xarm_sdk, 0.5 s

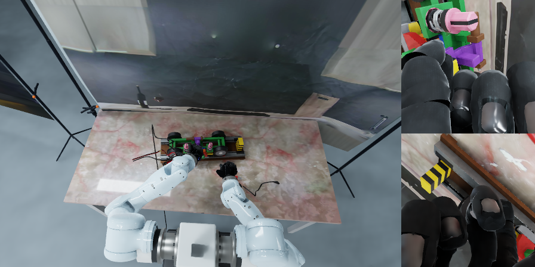R 407 -135 103, 22 3 -97, -97 3 -22, 28, tips -31 -123 202, -7 -159 189, -6 -127 125, 12 -123 117, 18 -112 91. L 475 59 182, 36 35 -87, 70 -72 0, 0, tips 9 138 203, 14 133 181, 4 121 123, 13 120 110, 29 119 94. Camera -91 -23 1274, 54 3 -84, 5 -100 0
right.set_servo_cartesian([407.3, -135.5, 102.6, -167.2, 2.3, -91.2])
right.set_gripper_position(244)
right.move_thumb(-31.2, -122.6, 201.6)
right.move_index(-6.5, -159.5, 189.4)
right.move_middle(-6.5, -127.0, 124.6)
right.move_ring(12.3, -123.0, 116.7)
right.move_little(18.3, -112.1, 91.2)
left.set_servo_cartesian([474.7, 59.2, 182.1, -179.8, -29.9, 44.2])
left.set_gripper_position(0)
left.move_thumb(8.8, 137.9, 202.5)
left.move_index(14.0, 132.9, 180.6)
left.move_middle(4.2, 120.8, 123.3)
left.move_ring(12.6, 119.8, 110.0)
left.move_little(28.6, 118.6, 94.4)

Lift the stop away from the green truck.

right.set_servo_cartesian([408.0, -136.5, 104.1, -167.2, 2.3, -91.1])
right.set_gripper_position(272)
right.move_thumb(-30.5, -123.0, 201.6)
right.move_index(-5.9, -158.7, 188.9)
right.move_middle(-6.6, -127.1, 124.5)
left.set_servo_cartesian([442.1, 54.1, 202.5, -180.0, -30.1, 44.2])
left.move_thumb(8.3, 138.5, 202.4)
left.move_index(14.0, 133.2, 180.9)
left.move_little(28.4, 118.7, 94.2)
